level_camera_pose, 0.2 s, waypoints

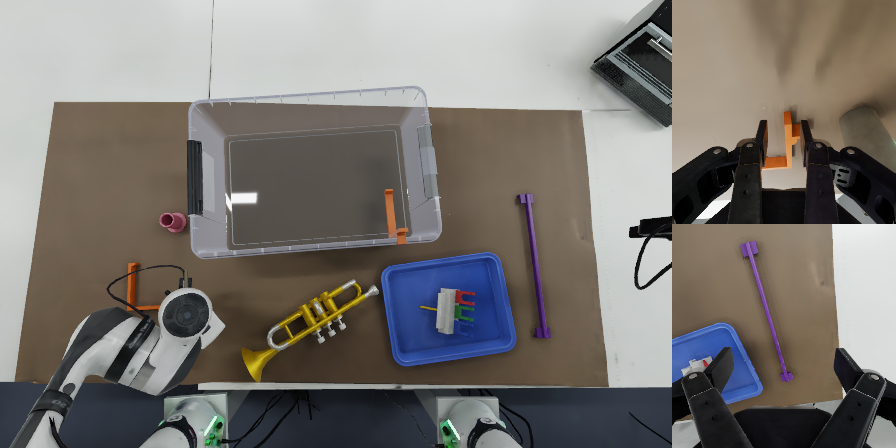R 609 588 52, 0 100 0, 98 0 -20, 89. L -387 835 -102, -44 90 -6, 1 -6 -100, 31. Camera 891, 1 99 13, 100 -1 0
R652647263500600500598500480089 L403709224456590494501494400031

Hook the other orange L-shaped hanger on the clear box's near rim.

L399706223452588497506500400030
